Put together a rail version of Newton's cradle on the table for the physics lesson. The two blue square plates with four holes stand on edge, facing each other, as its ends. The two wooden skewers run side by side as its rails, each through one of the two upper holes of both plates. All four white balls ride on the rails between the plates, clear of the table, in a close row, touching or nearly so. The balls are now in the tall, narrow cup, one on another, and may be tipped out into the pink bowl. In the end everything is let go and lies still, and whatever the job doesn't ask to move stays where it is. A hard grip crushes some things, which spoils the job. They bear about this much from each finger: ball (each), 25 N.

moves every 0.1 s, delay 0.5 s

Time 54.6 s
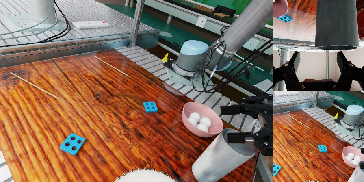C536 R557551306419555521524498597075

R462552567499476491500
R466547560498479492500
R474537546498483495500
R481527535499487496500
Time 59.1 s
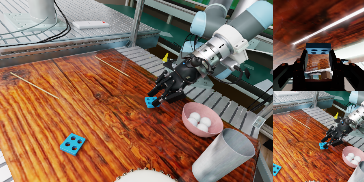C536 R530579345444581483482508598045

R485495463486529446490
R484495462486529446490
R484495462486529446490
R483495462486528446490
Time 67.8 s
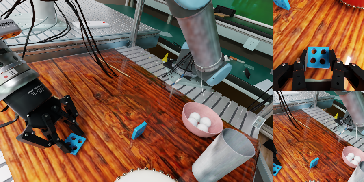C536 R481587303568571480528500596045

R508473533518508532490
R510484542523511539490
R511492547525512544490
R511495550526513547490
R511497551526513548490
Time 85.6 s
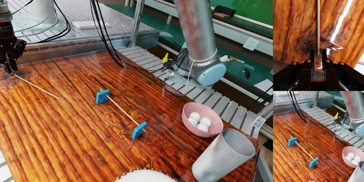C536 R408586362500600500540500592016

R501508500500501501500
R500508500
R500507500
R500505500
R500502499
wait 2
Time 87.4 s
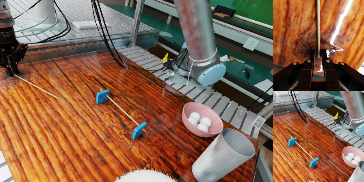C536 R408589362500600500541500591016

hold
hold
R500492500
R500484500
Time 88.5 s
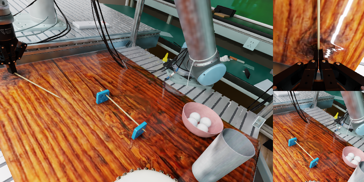C536 R409586363500600500542499591003

R573497551510519494497
R559498533508514496497
R545499517505510497497
R529499507503506498497
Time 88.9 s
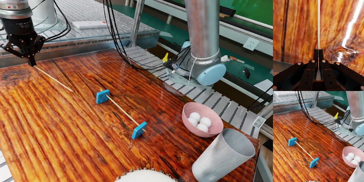C536 R423582373505600508553491584003

R518499501502503499496
R510499499
R505499500
R503500500
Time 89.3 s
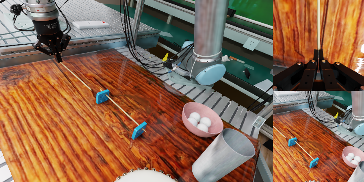C536 R439581384511598514564482574003

hold
hold
hold
hold
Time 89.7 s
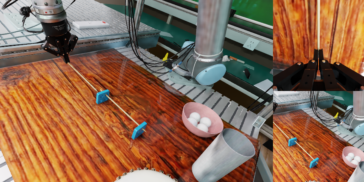C536 R446581386513598516568479571003

hold
hold
R501500498
R503501496
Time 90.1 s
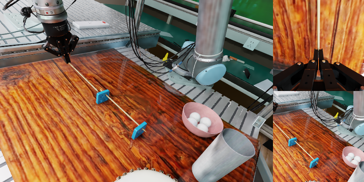C536 R447581386514598517568478570003

R507501493
R510501490
R514501486
R516501484
R524501476
R531501469
R538501462
R543501458
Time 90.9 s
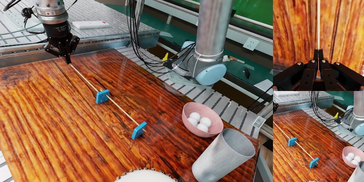C536 R448581385513598517568479570003

R546502455
R548502454
R548502453
R548501453
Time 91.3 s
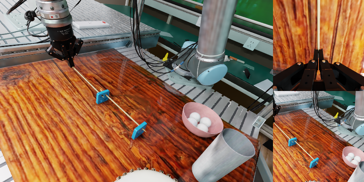C536 R453581379513598517568479570003

R545501457
R541501461
R534501468
R528501473
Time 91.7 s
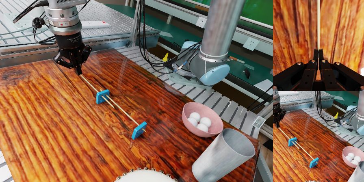C536 R464581369513598517568479570003

R524501477
R521501480
R519501482
R517500484
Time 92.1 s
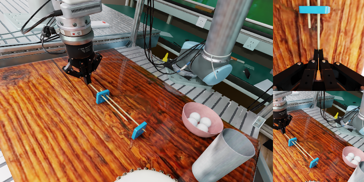C536 R474582360513598517568479570003

R512500488
R508500492
R505500495
R503500498
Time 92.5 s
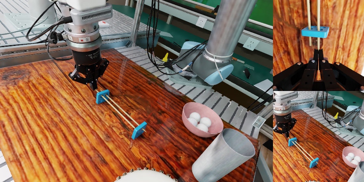C536 R481582353513598517568479570003

R502500499500501500514
R501500499500501500512
R501500500500501500513
R500500500500500500512
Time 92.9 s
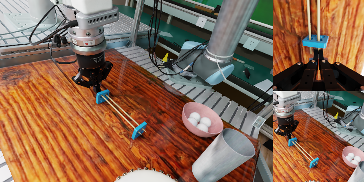C536 R484582350513598517568479570003

R500500500500500500510
hold
hold
hold
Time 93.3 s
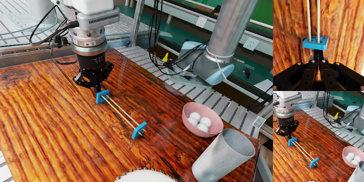C536 R484582349513598517568479570005

R498493500
R496486499
R502471496499497500530
R508458493498494500530
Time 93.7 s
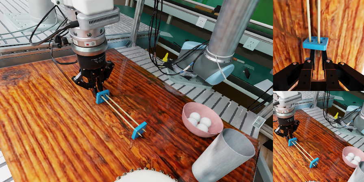C536 R485582349513598517568479570016

R532463489497487501530
R554472486495481501530
R572483484494476502523
R585491483494474501508
R590495483493472502500
R593497483493471502500
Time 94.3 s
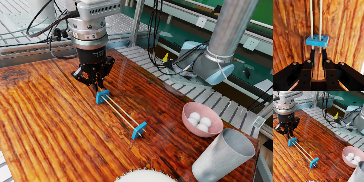C536 R485576349513598516567479572019

R595498483493471502500
R596499483493471502500
R596499482493471502500
R596499482493471502500
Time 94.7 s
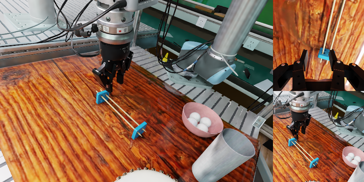C536 R501571345509599514553483583046

R595499483493471502500
R594499483493471502500
R583499485493474501500
R572499487494478501500
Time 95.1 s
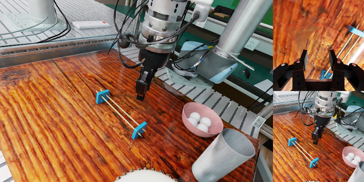C536 R524570341505599510531489594046

R557499490495482501500
R546499492496486501500
R531499494498491501500
R519500496499494500500
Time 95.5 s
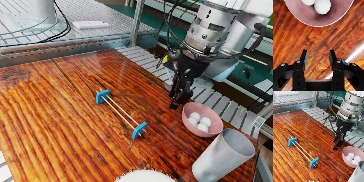C536 R546570337501600505508495600046

R510500498499497500500
R505500499
R502500499
hold
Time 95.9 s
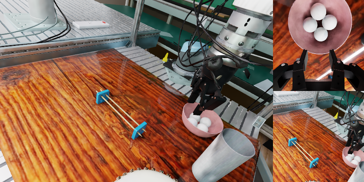C536 R562569334500600501492499600046

hold
hold
hold
hold
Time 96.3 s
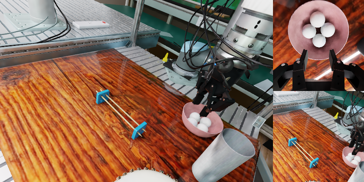C536 R565569333500600500488500599046

R500507499500497500500
R501515498500495500500
R501530497500492500500
R501543497501491500500
R501544497501493500500
R501541498501495500500
R500534500
R500528500
R500519501
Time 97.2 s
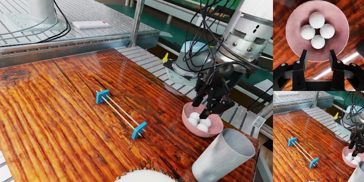C536 R565572333500600499484501599046

R500512501
R500507501500500500490
R500504501500500500490
R499502500500500500490
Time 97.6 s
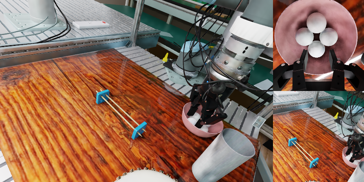C536 R566582332500600500479500598046

hold
R499500500500500500494
hold
R500492500
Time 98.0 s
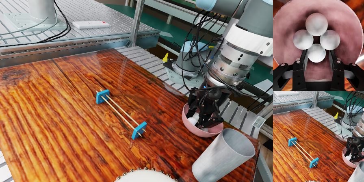C536 R566585332500600500479500598046

R500483500
R498461500
R496440500
R479441500
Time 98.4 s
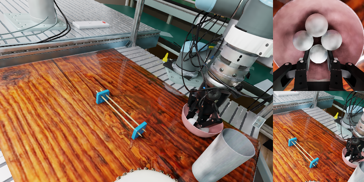C536 R566586332500600500479500598036

R463448501
R460464501
R461477501
R472487501
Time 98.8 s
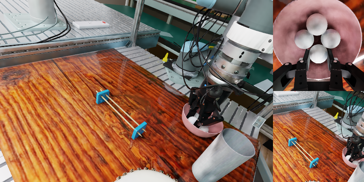C536 R565582332500600500479500598036

R483493501
R491496500
R496498500
R498498500
